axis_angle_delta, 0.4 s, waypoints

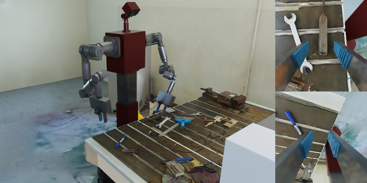R 112 -417 141, 0 15 -99, -100 0 0, 33. L 252 66 47, -14 -47 -87, -96 28 0, 54. Base. Camera 1161 -1464 873, -56 76 -34, 81 59 0

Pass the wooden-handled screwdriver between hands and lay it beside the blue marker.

right position: 0.0 0.0 0.0; rotation: -0.94 -0.01 -0.33 0.1; gripper: 3.1
left position: -0.3 -0.7 -2.6; rotation: -0.37 0.61 -0.70 0.2; gripper: 4.6
base: 0.0 0.0 0.0
